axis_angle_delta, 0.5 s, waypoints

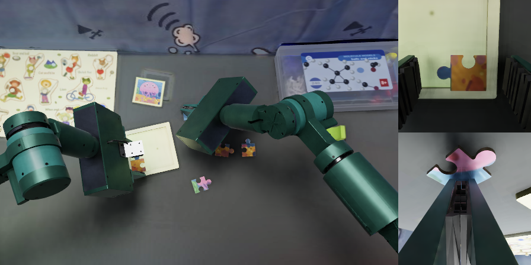R 476 18 22, 35 47 -81, -81 59 -1, 2. L 359 127 37, 5 -27 -96, -97 -23 1, 55. Camera 221 -8 714, 28 0 -96, 0 -100 0

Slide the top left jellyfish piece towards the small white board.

right position: -3.9 0.8 -0.5; rotation: -0.11 0.18 0.98 3.5; gripper: 0.3
left position: 0.0 0.0 0.0; rotation: 0.94 0.06 -0.34 0.2; gripper: 5.4
